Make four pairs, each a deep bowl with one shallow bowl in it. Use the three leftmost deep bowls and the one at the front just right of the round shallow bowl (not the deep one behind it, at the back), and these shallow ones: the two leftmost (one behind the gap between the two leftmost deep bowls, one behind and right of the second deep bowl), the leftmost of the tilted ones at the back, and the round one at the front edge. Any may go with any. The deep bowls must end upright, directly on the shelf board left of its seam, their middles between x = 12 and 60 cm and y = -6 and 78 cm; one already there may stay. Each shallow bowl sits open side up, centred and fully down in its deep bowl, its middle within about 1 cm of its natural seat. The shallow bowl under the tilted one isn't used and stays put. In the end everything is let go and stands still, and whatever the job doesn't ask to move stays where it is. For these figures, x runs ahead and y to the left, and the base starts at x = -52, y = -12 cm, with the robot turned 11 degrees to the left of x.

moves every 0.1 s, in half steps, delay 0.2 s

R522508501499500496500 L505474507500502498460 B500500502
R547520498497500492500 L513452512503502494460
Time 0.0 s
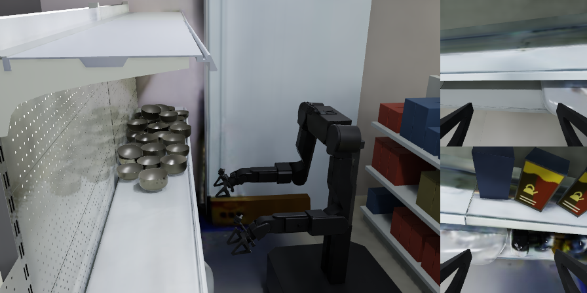C519 R492746761416554501490483598099e608722779 L509745621418553478483515597099e626722633

R567528498497500488500 L510420517502504498460
R573528497498502488500 L510412519502506500465
R563520496497502490500 L512414516502506500481
R561518495495502489500 L512414514502504500494
R565520494495502489500 L510410513502504500500
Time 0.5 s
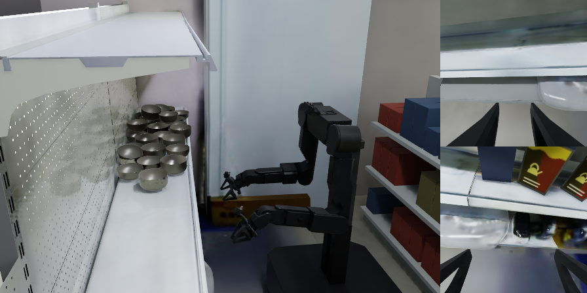C519 R503752761421561501488483598099e616722780 L512735625422560481486514598033e626722632

R569522492495502489500 L506406515502506502500
R570524491495500489500 L504402513502506502500
R567522492493502489500 L506406513502504500500
R567520494493502489500 L506406513502504502500
R569522492495502489500 L506406515502504502500
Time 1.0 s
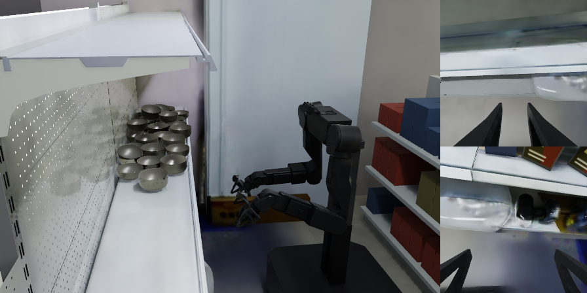C519 R518758761427568501487485598099e628721781 L516719629426566485490512599029e622721630

R569522492496502487500 L508408513500504502500
R570522491496502487500 L508408515502506502500
R567520492493502489500 L510410515502506502500
R569522492493502489500 L510410515500504502500
R569524494496502487500 L508412517500506500500e425292215
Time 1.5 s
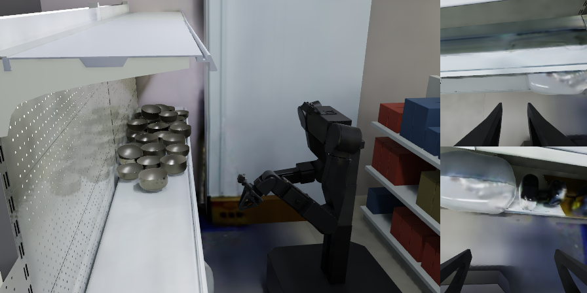C519 R533764761434575500486488598099e640719781 L519701632430570489493509599029e612716625

R569524494496502487500 L520418502483512492500e408224215
R567522492496504487500 L525418513489510491500e402224311
R567522492496504487500 L528422520493510491500e415258389
R569522493495502489500 L526420515493508493500
R569522495496502487500 L521416511492508497500
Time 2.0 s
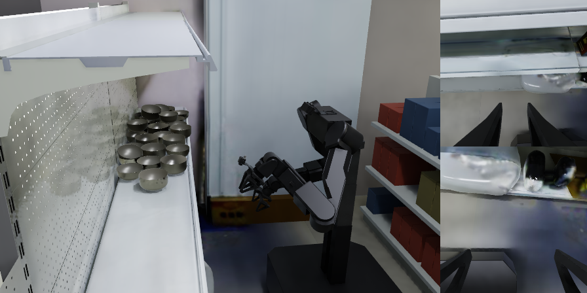C519 R549771761442582499486491599099e650715781 L520682636432573494494503600029e595678586

R571524495496502487500 L519430525499510494500
R567522492495502489500 L518428518499508496500
R571524493496504487500 L519424512499506496500
R570524491494504487500 L519426512499504496500e496390501
R570524491494502487500 L516428514501504496500
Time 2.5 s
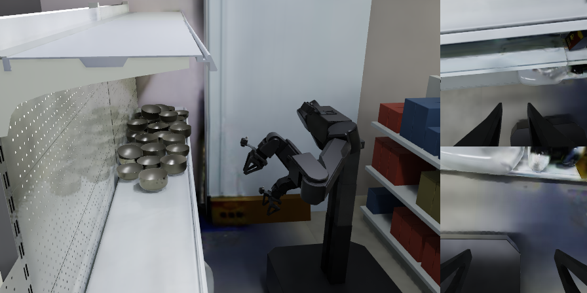C519 R565777761451587499486493599099e660711782 L524663640436577497499503600029e584640578

R571526495496502485500 L514426514500504498500
R567526494496502485500 L514436516501506496500
R547518492497502492500 L509454511
R541516491497504492500 L507466509500502498500
R543518491497502492500 L507476509501502494500e507456507
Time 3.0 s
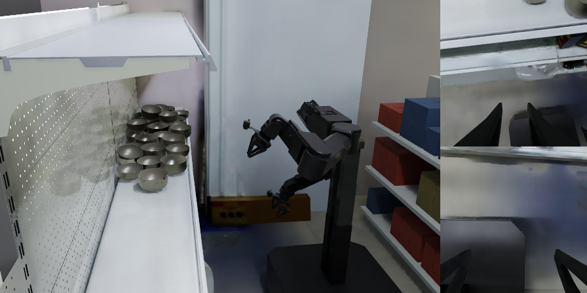C519 R578781761458591497486497599099e667706782 L528646643439579500502502600029e584619579

R543518491497502492500 L503466508
R541518493497502492500 L501470506500500500500
R534514490497502492500 L501480506
R529512492497502494500 L500482502500500498500e512468503
R527512491497502494500 L500482502e516462504
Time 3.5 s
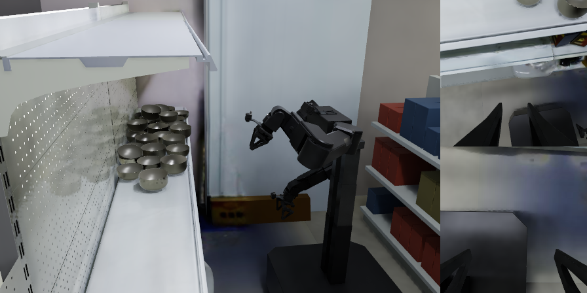C519 R584784761462592497486497599099e670704781 L530639646441581502504501600029e585611580

R529512492497502494500 L496478498500498500500
R528512489497502494500 L498486500
R528510489497502494500 L498488500
R523508491497502496500 L498490502e510476503
R517506490 L498494502e510480503
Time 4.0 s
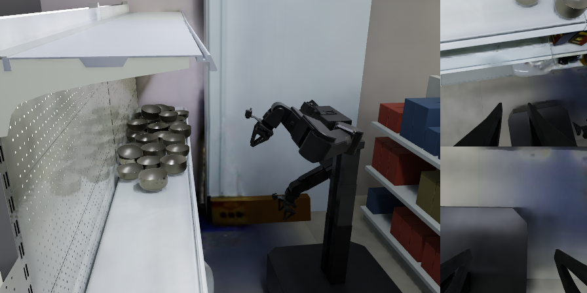C519 R587785761464593497487497599099e671704781 L531636646442582502505501600029e587606581

R515506490 L495494495
R513506490 L494500497
R513506492 L494500497
R513506490 L494500497
R513504494 L496500498
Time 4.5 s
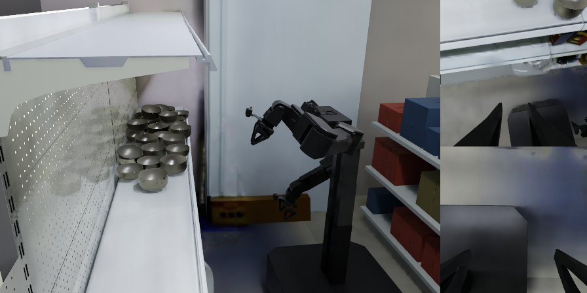C519 R588786761464593497487498599099e671703781 L531635647443582503505500600029e588603581

R509504495
R504502497
R501500496
R499500496
hold
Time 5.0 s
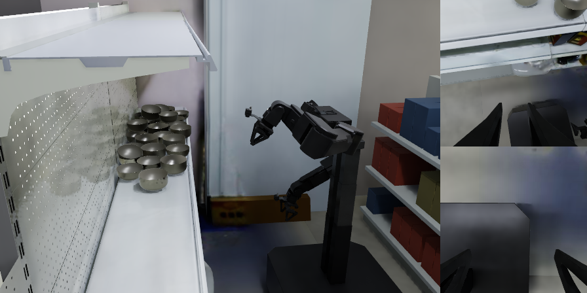C519 R590786761465594497487499599099e672703781 L531635647443582503505500600029e588603581

B503496500
B507493500
B510489500
B513486500
B514485500
B514485500
B514485500
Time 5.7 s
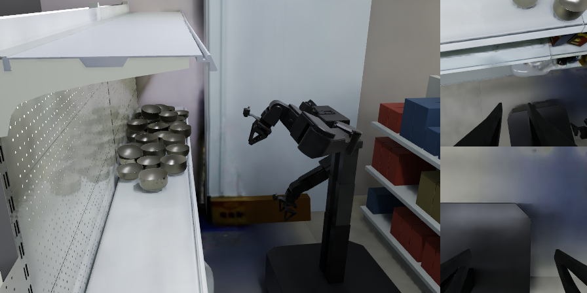C519 R588786762465594496487499599099e670703782 L529635648443582503505500600029e586603583

B514485500
B514485500
B515485500
B515485500
B515485500
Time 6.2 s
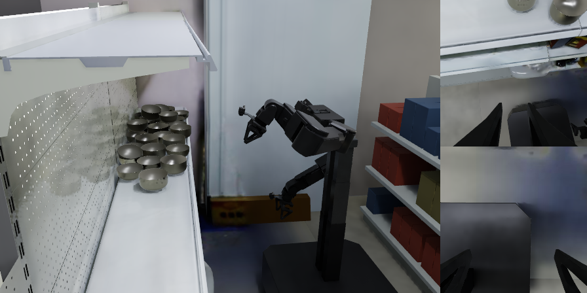C519 R583786766465594496487499599099e665703786 L524635652443582503505500600029e582603587

B514485501
B514485500
B514485500
B514485500
B514485500
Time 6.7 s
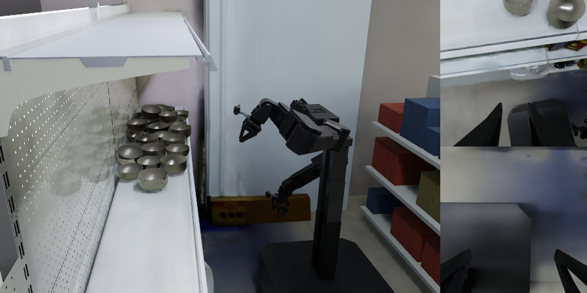C519 R579786770465594496487499599099e661703790 L520635656443582503505500600029e577603591

B514485500
B515485500
B515485500
B515485500
B515485500
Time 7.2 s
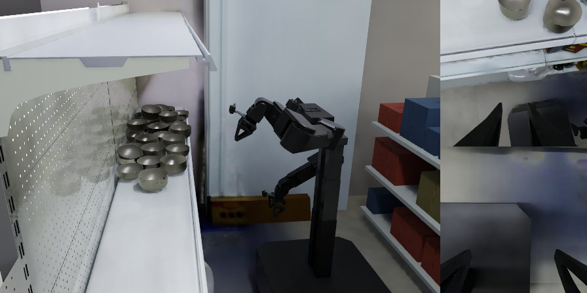C519 R574786774465594496487499599099e656703794 L515635660443582503505500600029e572603595

B514485500
B514485500
B514485500
B514485500
B514485500
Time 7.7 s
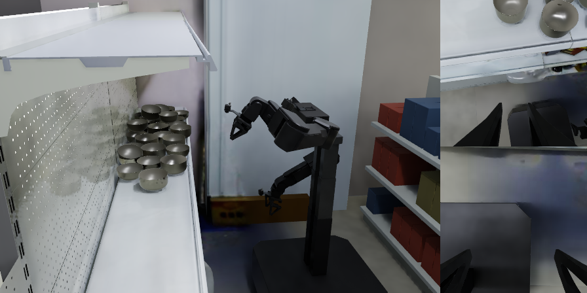C519 R569786778465594496487499599099e651703798 L510635664443582503505500600029e568603599

B514485500
B514485500
B515485500
B515485500
B515485500
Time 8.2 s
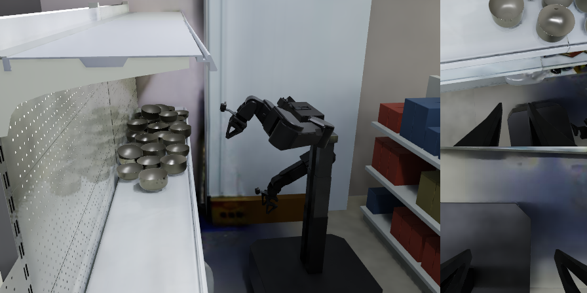C519 R565786782465594496487499599099e647703802 L506635668443582503505500600029e563603603

B514484500
B514484500
B514485500
B514485500
B515485500
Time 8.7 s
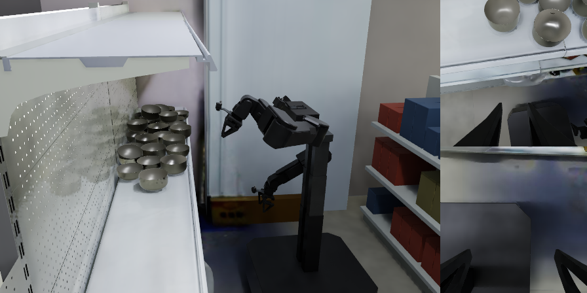C519 R560786786465594496487499599099e642703806 L501635672443582503505500600029e558603607

B515485500
B515485500
B514485500
B514485500
B514485500
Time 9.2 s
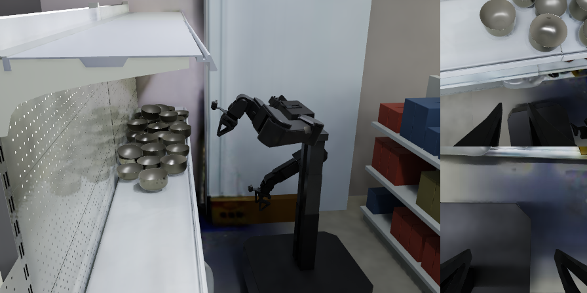C519 R555786789465594496487499599099e637703810 L496635676443582503505500600029e554603611

B514485500
B514485500
B514485500
B515485500
B515485500
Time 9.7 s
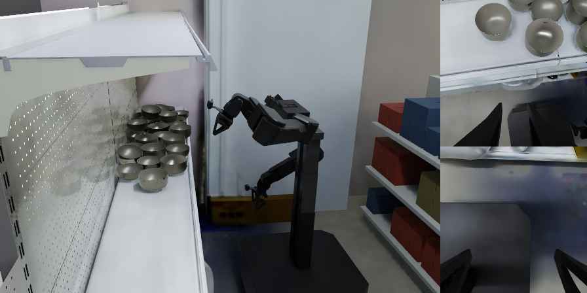C519 R551786793465594496487499599099e633703814 L492635680443582503505500600029e549603615

B515485500
B515485500
B514485500
B514485500
B514485500
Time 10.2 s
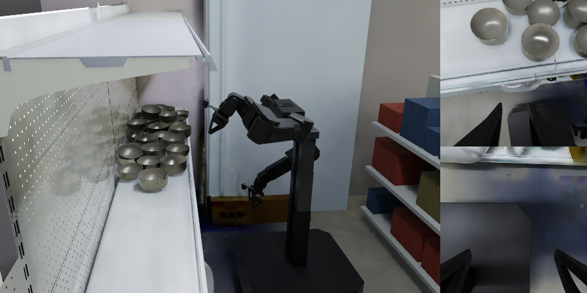C519 R546786797465594496487499599099e628703818 L487635684443582503505500600029e544603619

B514485500
B514485500
B514485500
B514485500
B515485500
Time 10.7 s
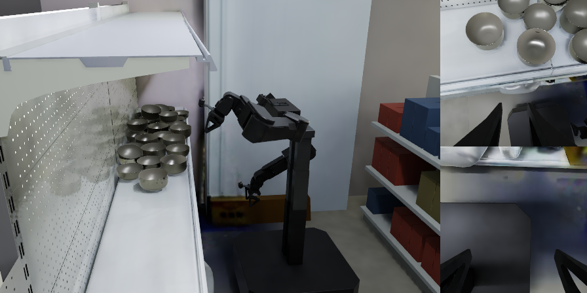C519 R541786801465594496487499599099e623703822 L482635688443582503505500600029e540603623

B515485500
B515485500
B514484500
B514484500
B514485500
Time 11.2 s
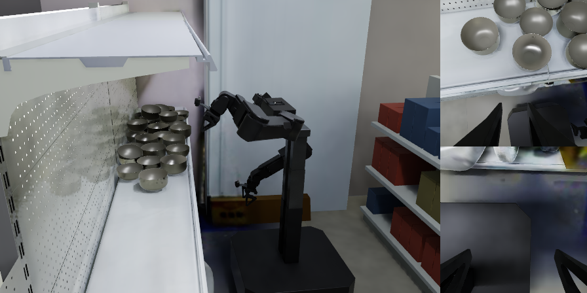C519 R537786805465594496487499599099e619703826 L477635692443582503505500600029e535603626

B514485500
B515485500
B515485500
B515485500
B514485500
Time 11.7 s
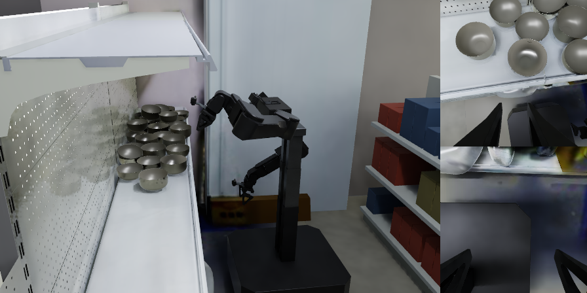C519 R532786809465594496487499599099e614703830 L473635696443582503505500600029e530603630

B514485500
B514485500
B514485500
B514485500
B514485500
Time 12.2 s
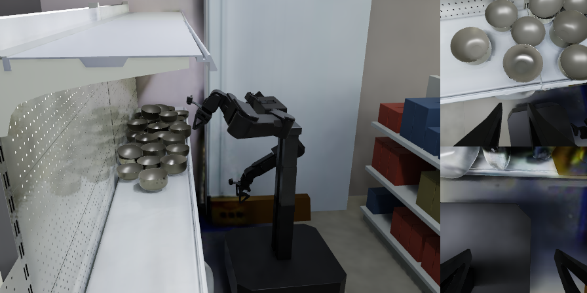C519 R527786813465594496487499599099e609703834 L468635700443582503505500600029e526603634

B515485500
B515485500
B515485500
B514485500
B514485500
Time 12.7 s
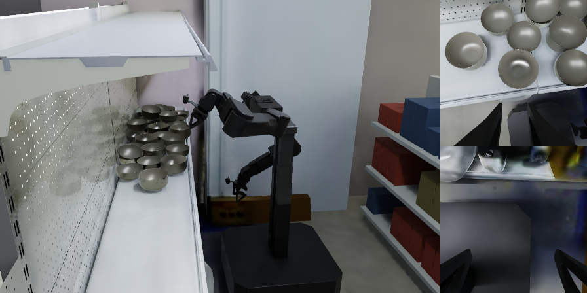C519 R523786817465594496487499599099e605703837 L463635703443582503505500600029e521603638

B514485500
B514485500
B515485500
B515485500
B515485500
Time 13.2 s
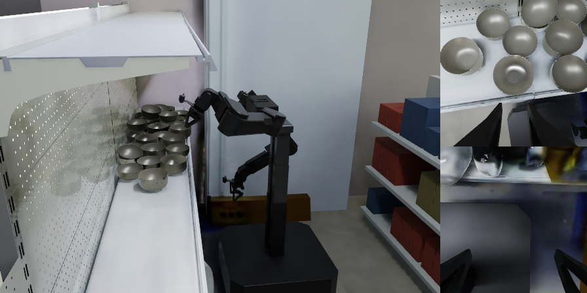C519 R518786821465594496487499599099e600703841 L459635707443582503505500600029e516603642

B514485500
B514484500
B511488500
B507492500
B504496500
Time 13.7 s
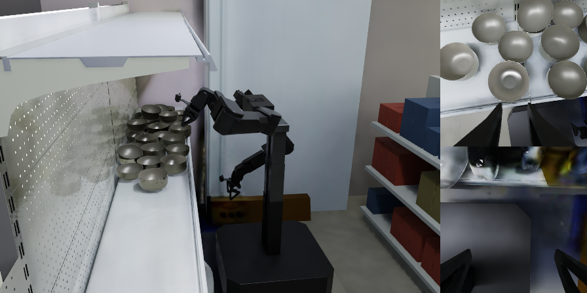C519 R513786825465594496487499599099e595703845 L454635711443582503505500600029e512603646

hold
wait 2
L501508510496508498500
L502514518493516495500
L504524529489524493500
L506534535485528490500e490480513
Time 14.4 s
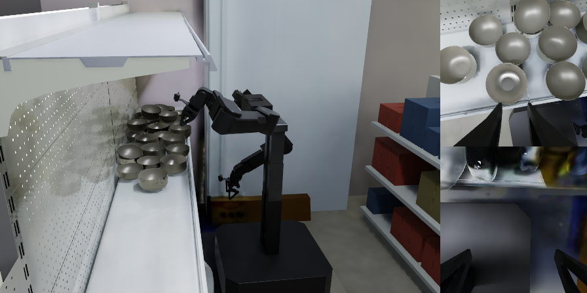C519 R512786826465594496487499599099e594703846 L453635714443582503509502600029e510603648

L505538537485530488500e490474519
L506532535483530490500
L504524535487528492500
L505534537485530488500
L505536537485530488500e480476528
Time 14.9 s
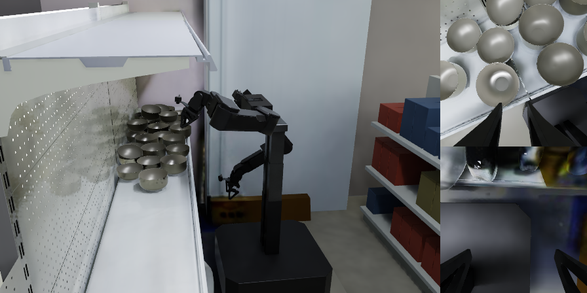C519 R512786826465594496487499599099e594703846 L454641723449586507535513593029e507599651

L504536535485528490500e480470530
L504530531483528490500
L499524536485530492500
L500530534485528492500
L501534536485528490500e469480538
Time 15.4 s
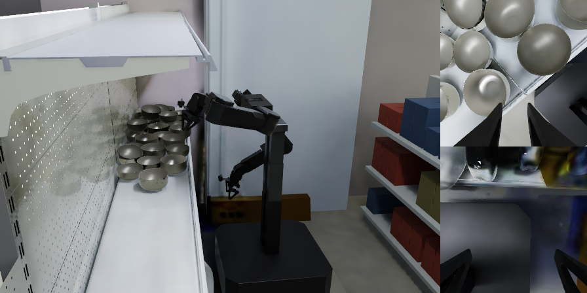C519 R512786826465594496487499599099e594703846 L455648732458590508561521576029e502595657

L504536535483528490500e470476543
L506534533483528488500
L501526536485528492500
L498528534485528492500
L503536539483530490500e465484552
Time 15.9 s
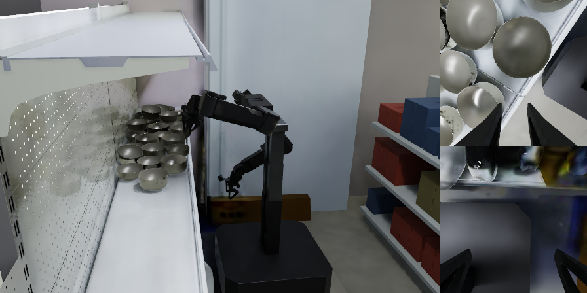C519 R512786826465594496487499599099e594703846 L457655742466594506581526553029e494591666

L501538538485528490500e466484558
L504538535489518493500
L500524530496506498500
L501522524
L501522520499502496500e484496532
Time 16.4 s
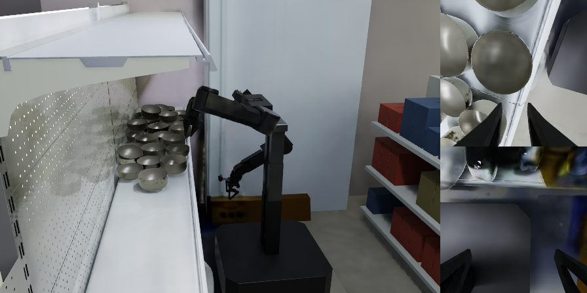C519 R512786826465594496487499599099e594703846 L457662751472596502592526531029e487589678

L504524517497502496500e486496530
L505522511497502496500
L504514513
L503516510499500496500
L502516512
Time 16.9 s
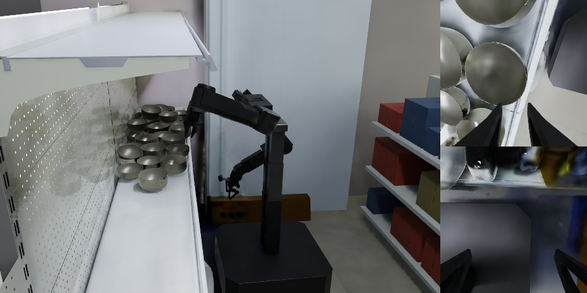C519 R512786826465594496487499599099e594703846 L458665756472596501592526528029e483587684

L504518513
L505516505
L506516501e495502507
L504514501e498502504
L504510499
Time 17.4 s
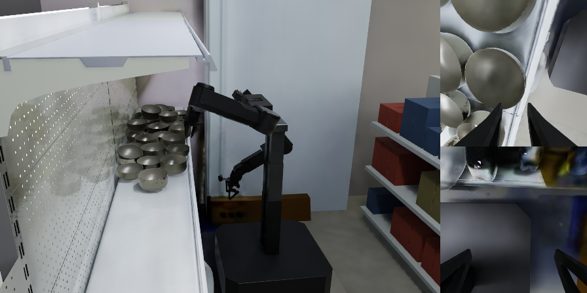C519 R512786826465594496487499599099e594703846 L457666758472596501592527528029e482587687

L504508501
L504508501
L504504501
L502504500
L502504500
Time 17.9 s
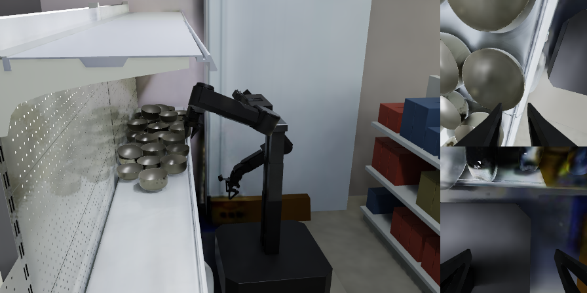C519 R512786826465594496487499599099e594703846 L457667758473596501592526528029e482587688

hold
L502504500
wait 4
L502524500500502500500
L502544498
L504552497
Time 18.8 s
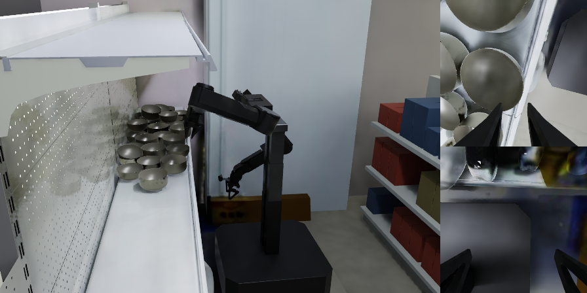C519 R512786826465594496487499599099e594703846 L458668758474596501593525528029e481588688

L506530499
L504520501
L502520502
L504526499
L504520501e488524497
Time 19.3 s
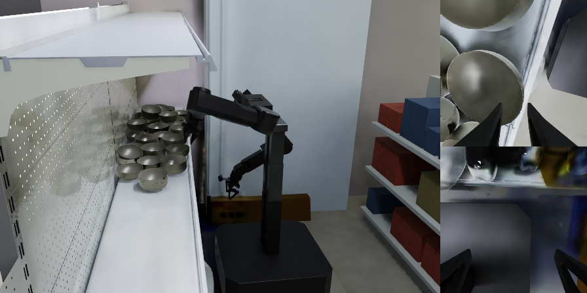C519 R512786826465594496487499599099e594703846 L457676758474596501592525529029e478592689

L502514500e491524493
L504514502
L500508502
L498508502
L500506502
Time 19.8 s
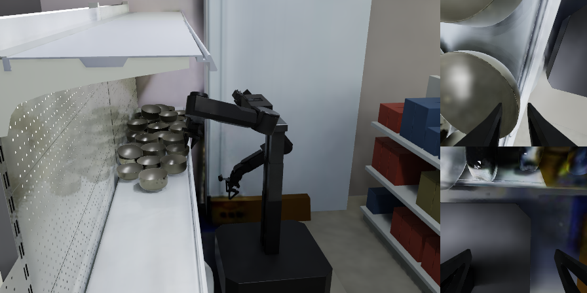C519 R512786826465594496487499599099e594703846 L457681758475597500593524528029e475597690

hold
hold
hold
hold
hold
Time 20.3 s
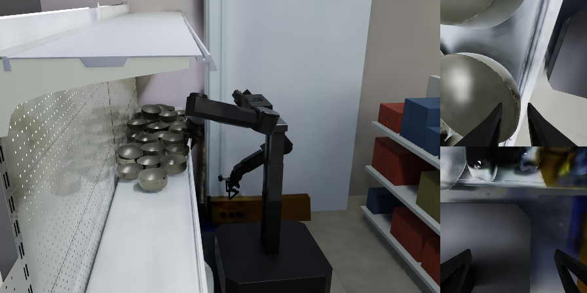C519 R512786826465594496487499599099e594703846 L456682758474597501593525528029e475598690

hold
hold
L506500501500502500470
L508500501500502500470
L506486501500502500484
L502470500
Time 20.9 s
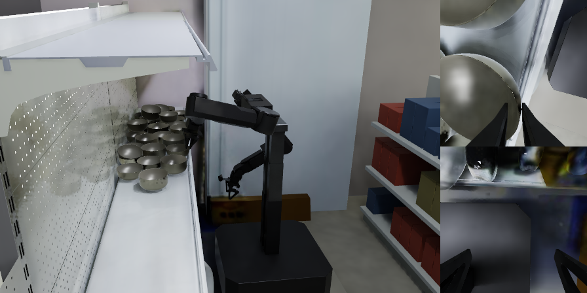C519 R512786826465594496487499599099e594703846 L457682758474596501593525528011e475598689

L500444500
L498422502
L488394502503498506496
L488384502503496504496
L476392531505494507496
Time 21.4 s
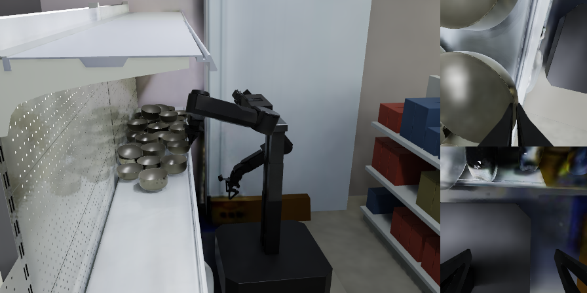C519 R512786826465594496487499599099e594703846 L459675758477597500594523525005e477594689

L462404558505492509496
L462440576503494506496
L465464582503496506496
L469478569504494502496e495472574
L471482569504494502496e497474574
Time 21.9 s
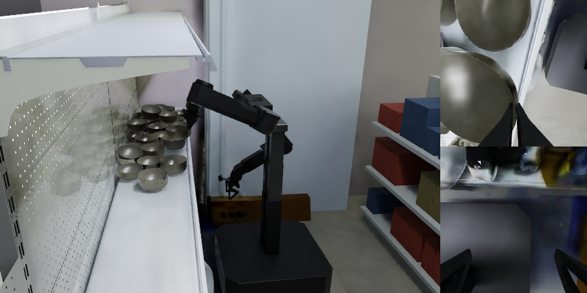C519 R512786826465594496487499599099e594703846 L457658768475597500593524527005e481585695

L464478564499492508496
L468482562501492504496
L477484541502494502496
L478484531502494500496
L480486532502494500496e508486535
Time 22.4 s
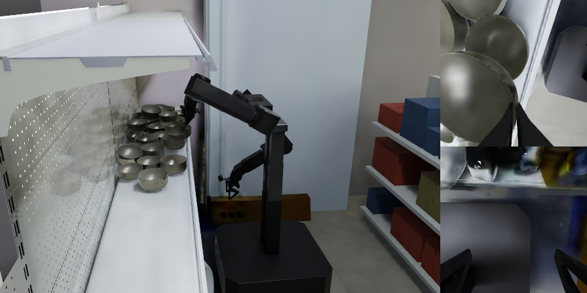C519 R512786826465594496487499599099e594703846 L452658784474596499593525528005e478582712

L481486536504496501496e507484537
L483486526
L480480518501494504496
L482482516502494502496
L486484518
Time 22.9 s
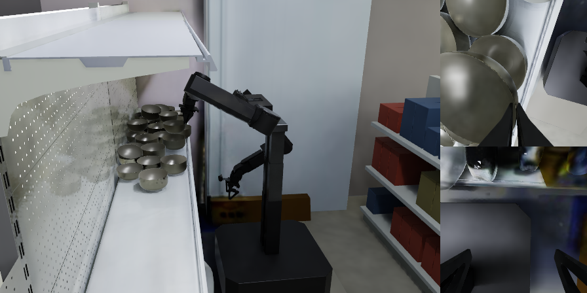C519 R512786826465594496487499599099e594703846 L450658791474597499593525529005e477582720

L486484516502494502496
L488484517e510486519
L488484513e512484518
L487482506
L488480502
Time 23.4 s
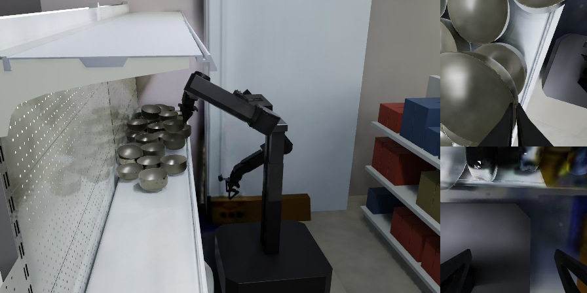C519 R512786826465594496487499599099e594703846 L450658794475597499592524530005e477582723

L490482501
L490482501
L490482501
L490486501
L496492499
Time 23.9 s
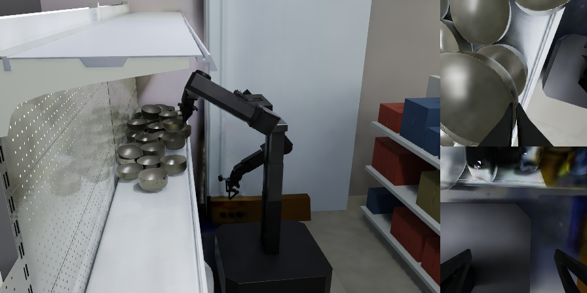C519 R512786826465594496487499599099e594703846 L449657795474597499592525531005e478581725

hold
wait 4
L498530500500500502496
L498556500501500504496
L503574494
L517564496496504498496
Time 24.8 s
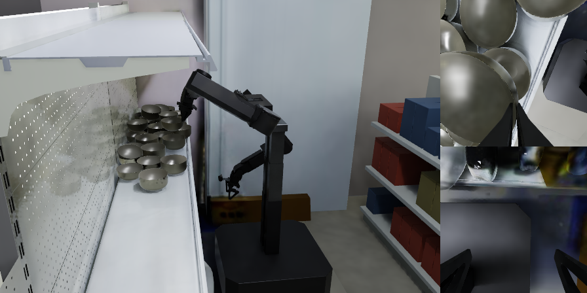C519 R512786826465594496487499599099e594703846 L446656795471596501590527534005e478581725

L518558498496504498496e472544500
L514548500496506498496e472544496
L520552503499504492496
L516540502
L514532502
